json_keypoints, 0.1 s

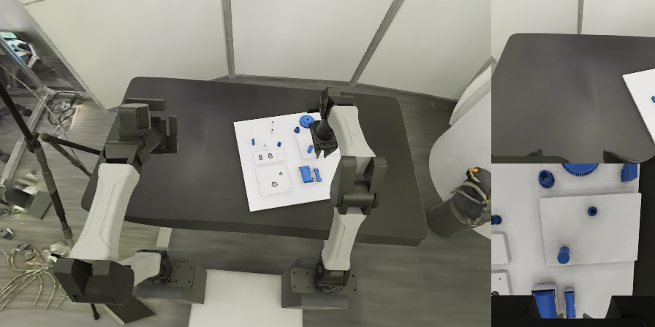R 393 -253 96, 13 -1 -99, 16 -99 3, 23. L 337 250 233, 75 0 -66, -1 -100 -1, 73. Camera -95 -15 934, 47 2 -88, 5 -100 0
{"right": {"points": [377.5, -252.3, 215.4, 389.7, -232.3, 95.8, 396.5, -274.7, 97.1]}, "left": {"points": [247.2, 249.4, 312.1, 336.8, 203.1, 232.2, 337.4, 295.9, 233.0]}}

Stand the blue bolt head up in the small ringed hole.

{"right": {"points": [413.5, -256.9, 215.0, 442.3, -235.8, 98.5, 445.0, -278.0, 99.3]}, "left": {"points": [247.2, 249.4, 312.0, 336.7, 203.0, 232.0, 337.3, 295.9, 232.8]}}
